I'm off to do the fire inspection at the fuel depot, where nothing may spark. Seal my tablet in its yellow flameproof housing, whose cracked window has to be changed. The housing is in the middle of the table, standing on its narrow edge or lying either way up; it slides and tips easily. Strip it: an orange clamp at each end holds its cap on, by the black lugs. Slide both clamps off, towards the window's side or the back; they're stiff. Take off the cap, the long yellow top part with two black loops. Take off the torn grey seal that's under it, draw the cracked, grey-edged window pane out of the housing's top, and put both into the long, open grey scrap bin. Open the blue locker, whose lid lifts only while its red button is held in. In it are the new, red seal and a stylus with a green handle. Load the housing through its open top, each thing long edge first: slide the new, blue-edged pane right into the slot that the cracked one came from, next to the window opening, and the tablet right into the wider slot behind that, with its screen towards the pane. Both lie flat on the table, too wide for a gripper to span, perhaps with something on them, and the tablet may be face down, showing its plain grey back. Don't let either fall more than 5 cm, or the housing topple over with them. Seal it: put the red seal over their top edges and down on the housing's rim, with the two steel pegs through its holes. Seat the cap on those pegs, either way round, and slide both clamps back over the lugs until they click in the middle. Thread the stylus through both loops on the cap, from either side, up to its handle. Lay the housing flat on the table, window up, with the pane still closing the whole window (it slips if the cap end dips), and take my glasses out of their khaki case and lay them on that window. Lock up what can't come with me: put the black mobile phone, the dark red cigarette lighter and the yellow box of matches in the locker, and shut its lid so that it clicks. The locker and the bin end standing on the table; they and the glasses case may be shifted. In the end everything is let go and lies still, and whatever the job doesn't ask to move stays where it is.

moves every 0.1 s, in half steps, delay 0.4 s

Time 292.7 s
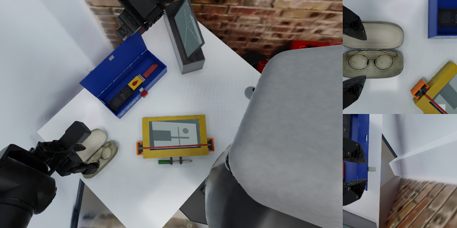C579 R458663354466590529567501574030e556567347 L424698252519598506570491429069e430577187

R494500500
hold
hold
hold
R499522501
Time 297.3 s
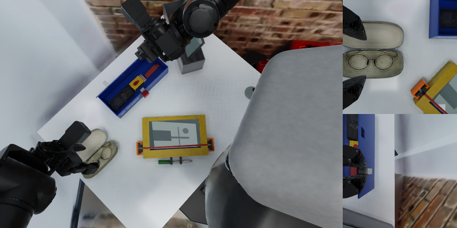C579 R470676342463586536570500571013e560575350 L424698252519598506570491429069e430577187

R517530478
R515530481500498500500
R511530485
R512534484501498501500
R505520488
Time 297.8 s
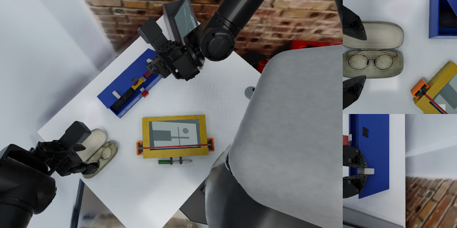C579 R477685335461584537570501572013e560582351 L424698252519598506570491429069e430577187

R504518490
R502518491
R502518491
R501514493501500501500
R500512494
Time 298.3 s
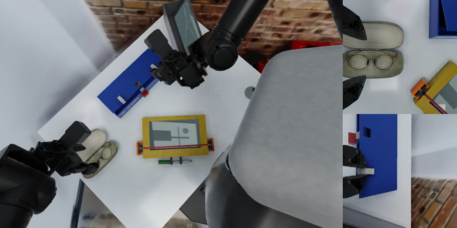C579 R479691332459583538569500572012e559586351 L424698252519598506570491429069e430577187

R500514494e503518500
R500514494e503518500
R500510494
R498504496
R497500497
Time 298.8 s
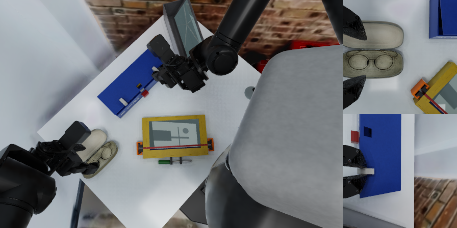C579 R480695331459582539569500572013e558589350 L424698252519598506570491429069e430577187

R497500497
R497500497
R497500497
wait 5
R500502497
R500508497500500503500
R500512497
R503514497
R503512497
R503512497501500501500
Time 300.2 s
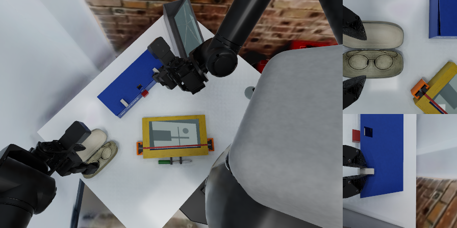C579 R480697331459582539569500572012e558592350 L424698252519598506570491429069e430577187

R504514498
R504514498
R504514498
R506514497
R504510498
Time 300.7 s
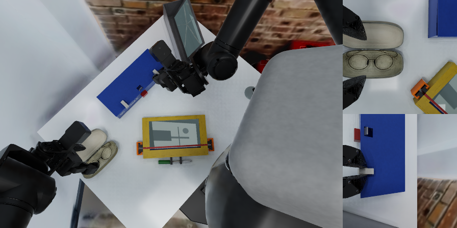C579 R480699330458581540570501572012e558594350 L424698252519598506570491429069e430577187

R506508500
R507508498
R507508498
R507508498
R507508498
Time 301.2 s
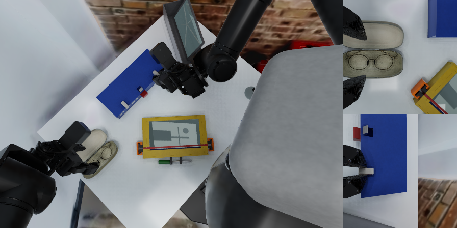C579 R480701330457581540570501572012e557595349 L424698252519598506570491429069e430577187

R507508498
R507508498
R507504498
R507502498
R507498498
R507496498
R506494500
R504492501
R503492503
R500494506
R497494506
R497494506
R497494506
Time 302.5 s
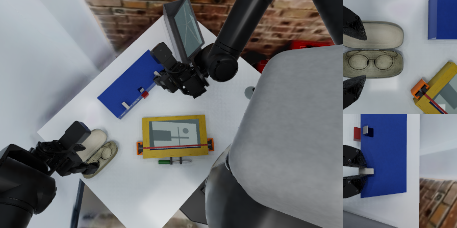C579 R481700329458582539569501572013e557595350 L424698252519598506570491429069e430577187

R499494504
R499496504
hold
hold
hold
R499500501501500501518 L503530494
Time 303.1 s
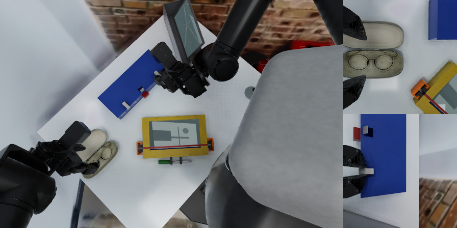C579 R481700330458582540569500572012e558594350 L424698252519598506570491429069e430577187

R499502501501500501518 L504560490500498500500
R506508497499500499514 L505546488
R508510497499500499505 L504528496
R507508498 L501524501
R506486497 L504528498
R506470497 L504524498
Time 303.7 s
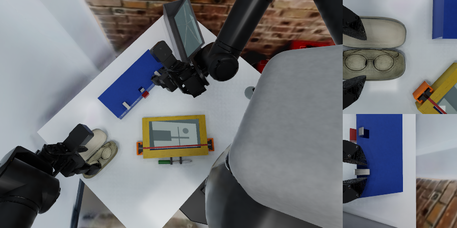C579 R480699330457581540569501572026e558594350 L424705251519598506571491430069e430580189

R501462499 L503520500
R500476500 L501512501
R500482500 L501504501
R501482499
R501480499
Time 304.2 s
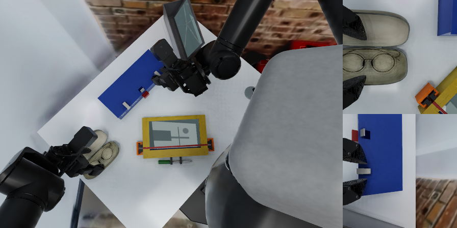C579 R481695330457581540570501572029e559592350 L425711250519598506571491430069e430583191

R501484499
R500488500
R500488500
R501488499
R501488499
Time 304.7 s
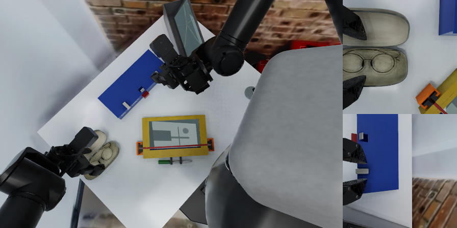C579 R481690330457581540570501572029e560589351 L425712250519598506571491430069e429584191

R501492499
hold
hold
hold
hold
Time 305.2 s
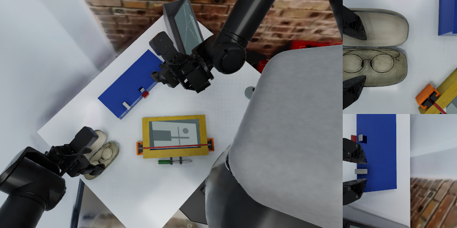C579 R481687330457581540569501572029e561587351 L425712250519598506571491430069e429584191

L500504500
L500508500
L499510499
L499510499
L499510499
L499510499
L499510499
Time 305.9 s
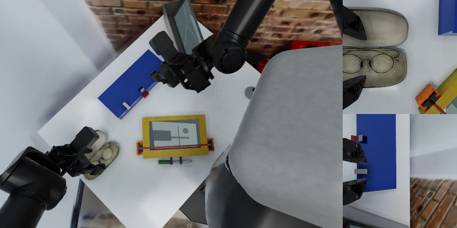C579 R481687330457581540569501572029e561586352 L425713250519598506570491430069e429584192

L500512497
L500508497
L500504497
L500500500
hold
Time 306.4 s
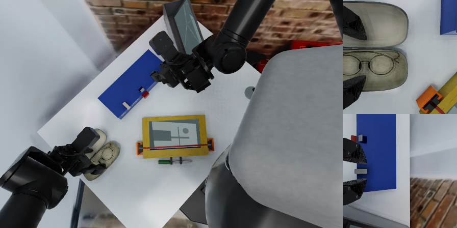C579 R481687330457581540569501572029e561586352 L425715251519598506570491430069e429586193

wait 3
L497498500
L493494502
L487492505500500500486
L485490511501500501486
L484490512500500500481
L485490513500500500487
L488492510499500499484
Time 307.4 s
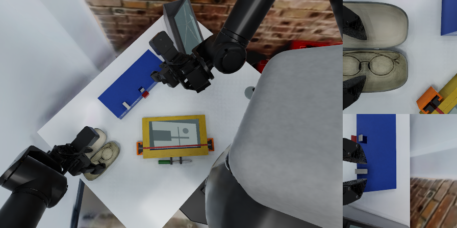C579 R481687330457581540569501572029e561586352 L424715251519598506570490430068e429586194

L493494505497500497489
L493494505496500496493
L493492505494500495500
L493490505493500493488
L494490503493500493489
